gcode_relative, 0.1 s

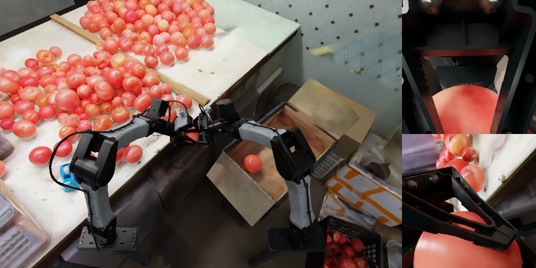R 371 58 134, -9 94 -32, 1 -32 -95, 77. L 372 47 129, 6 -86 -51, -100 -8 2, 63. Camera -165 27 923, 57 -2 -82, 0 -100 2

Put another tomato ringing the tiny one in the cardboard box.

T1 G91 G1 X0.3 Y0.3 Z-0.1 A0.0 B0.1 C-0.1 S71.5
T2 G91 G1 X0.1 Y0.0 Z0.6 A0.0 B0.0 C0.0 S61.0
